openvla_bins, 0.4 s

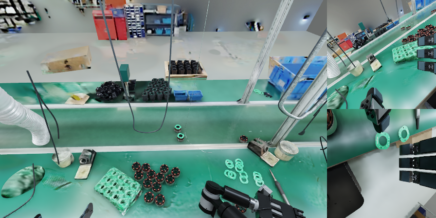R 454 474 648, -3 81 58, -47 -53 71, 56, tips -113 -59 135, -118 -123 137, -94 -143 136, -69 -160 129. L -408 396 578, -29 -32 90, 95 -18 25, 114, tips -111 41 144, -161 174 130, -136 197 130, -109 215 122. Base. Camera 819, 0 -75 -66

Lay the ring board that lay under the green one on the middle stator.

128 131 132 128 128 128 123 128 128 128 128 128 128 128 128 128 128 128 128 128 128 128 128 128 128 255 128 128 128 128 128 128 128 128 128 128 128 128 128 128 128
